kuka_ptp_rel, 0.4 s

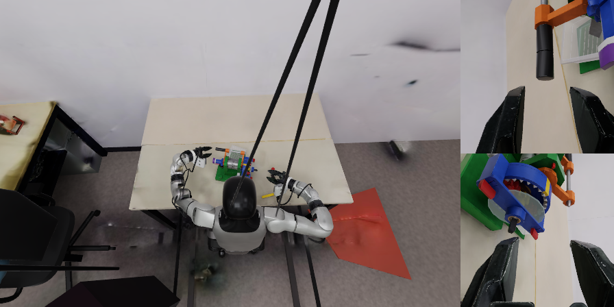R joints 24 -81 -14 -16 3 -45 16, 234 -155 169, 53 78 -34, 47 6 88, 39. L joints -45 50 -4 37 -1 -53 -65, 367 151 172, 49 -80 -35, -49 8 -87, 32. Camera -179 24 1119, 49 2 -87, 1 -100 -1

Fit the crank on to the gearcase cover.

R: PTP_REL {A1 -8.65, A2 -0.57, A3 5.09, A4 0.70, A5 -14.35, A6 -2.89, A7 0.04}
R: GRIP(38.0)
L: GRIP(31.7)
